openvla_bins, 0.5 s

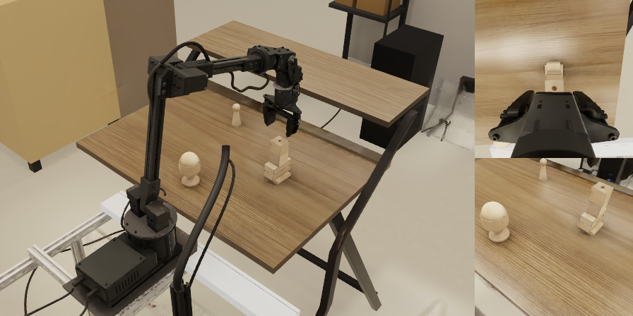R 93 -71 1184, 0 80 61, 70 43 -57, 50. Camera 792, 0 -80 -60

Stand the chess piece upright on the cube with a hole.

94 88 196 143 104 97 214
